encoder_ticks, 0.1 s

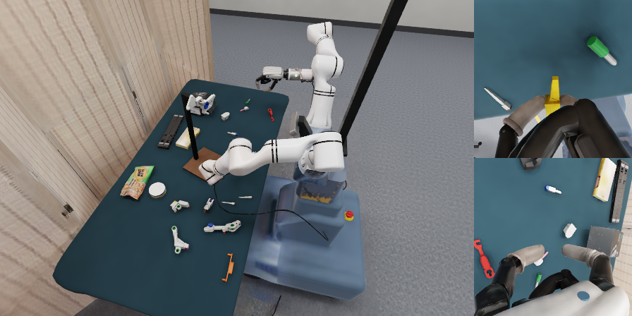R joints 12 -54 -17 -105 -91 100 -6, 286 -373 236, 47 30 -83, 85 11 52, 21, tips 14 95 117, 4 118 149, -8 77 94, -25 82 78, -43 76 77. L joints -78 -92 14 -51 137 68 -23, 291 35 63, -36 10 -93, -30 -95 1, 15, tips 17 96 113, 44 111 139, 34 76 79, 51 74 70, 61 81 51. Camera 133 785 1053, 15 -63 -76, -97 -24 0
2186,1434,1857,850,1009,3191,1982,21,14,95,117,4,118,149,-8,77,94,-25,82,78,-43,76,77,1161,1006,2209,1469,3607,2818,1786,15,17,96,113,44,111,139,34,76,79,51,74,70,61,81,51

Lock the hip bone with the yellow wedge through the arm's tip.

2278,1500,1862,827,1035,3102,1972,29,14,96,116,4,118,149,-8,77,94,-25,82,78,-43,76,77,1175,1047,2208,1511,3588,2903,1685,0,17,96,113,44,111,139,34,76,79,51,74,70,61,81,51
